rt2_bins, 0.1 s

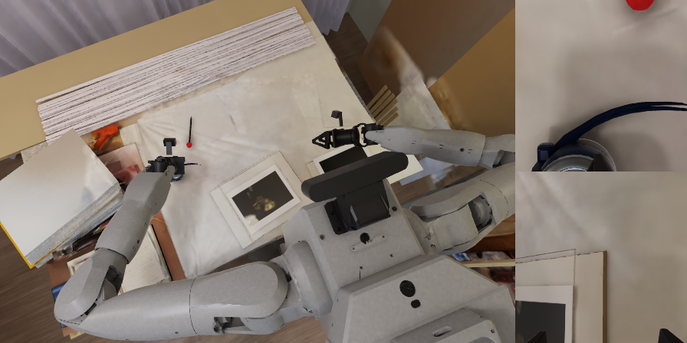R 402 -188 134, 40 68 -61, 14 -70 -70, 53. L 528 373 84, 36 -13 -92, -35 -94 0, 0. Camera 94 198 1228, 24 -10 -97, -36 -93 1

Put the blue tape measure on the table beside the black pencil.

0 128 128 128 128 128 128 102 124 130 127 128 128 128 170
